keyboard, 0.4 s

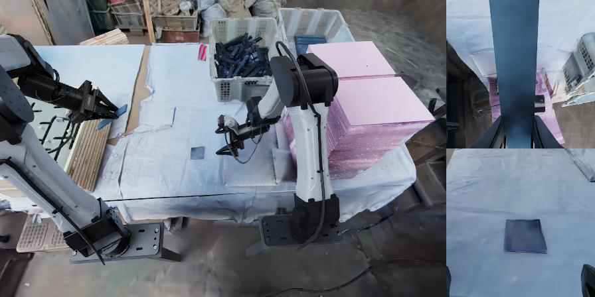R 10 671 425, -85 53 -8, -5 6 100, 97. L -300 474 391, 65 73 18, -6 -19 98, 21. Camera 768, 3 86 51, 100 -4 0

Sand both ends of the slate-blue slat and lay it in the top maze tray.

R> s1 k1 L> a51 r8 s10 k2 j11 x21
